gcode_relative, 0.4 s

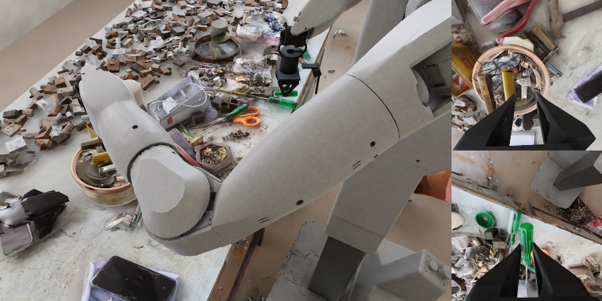R 361 -218 90, 0 1 -100, -49 87 1, 20. L 621 300 168, -2 -3 -100, -81 59 0, 38. Camera 52 754 904, 32 -59 -74, -88 -48 0

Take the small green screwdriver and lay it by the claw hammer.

T1 G91 G1 X4.4 Y31.5 Z8.2 A6.0 B2.0 C-2.6 S0.0
T2 G91 G1 X-23.4 Y-18.8 Z2.7 A-5.6 B-3.6 C-4.6 S38.2
